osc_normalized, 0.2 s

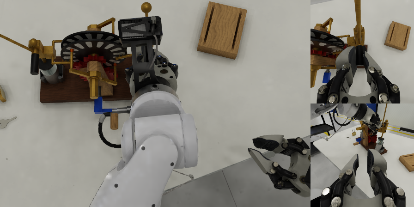R 311 -160 199, 70 71 3, 72 -70 0, 16. L 532 -38 181, 81 -16 -57, -20 -98 0, 14. Camera 204 50 925, 30 -9 -95, -29 -96 0

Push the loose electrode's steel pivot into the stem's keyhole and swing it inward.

[0.000, 0.000, 0.000, 0.000, 0.000, 0.000, 0.73, 0.000, 0.000, 0.006, 0.000, 0.000, 0.000, 1.00]
